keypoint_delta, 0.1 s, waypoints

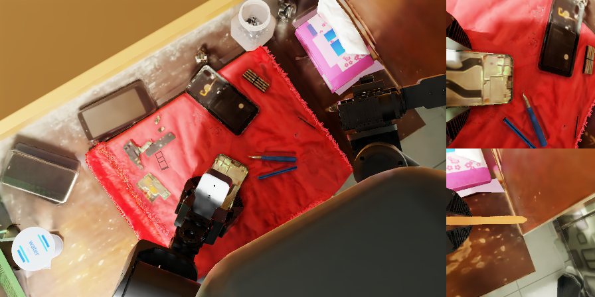R 305 857 247, 32 88 35, 26 27 -93, 10. L -9 890 63, 26 83 49, 89 0 -46, 71. Camera 919, 0 99 17, 100 0 0

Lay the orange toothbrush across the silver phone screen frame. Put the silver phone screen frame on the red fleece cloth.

R492494494502503491497498510 L500501500513500493486499507
